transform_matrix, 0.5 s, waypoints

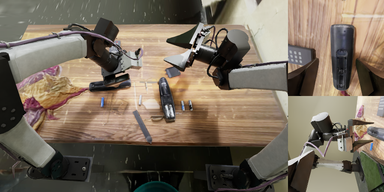R 383 -57 191, 40 92 1, 1 1 -100, 86. L 355 150 53, 17 -34 -93, -98 -17 -11, 71. Camera 8 0 594, 44 5 -90, 6 -100 -2
right matrix: 0.918 0.008 0.397 0.383 -0.397 0.009 0.918 -0.057 0.004 -1.000 0.012 0.191; gripper: 0.086
left matrix: 0.122 -0.978 0.167 0.355 -0.926 -0.173 -0.335 0.150 0.357 -0.114 -0.927 0.053; gripper: 0.071

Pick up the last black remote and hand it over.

right matrix: 0.918 0.007 0.397 0.383 -0.397 0.010 0.918 -0.057 0.002 -1.000 0.012 0.191; gripper: 0.087
left matrix: 0.114 -0.983 0.147 0.350 -0.913 -0.162 -0.375 0.144 0.392 -0.091 -0.915 0.056; gripper: 0.072
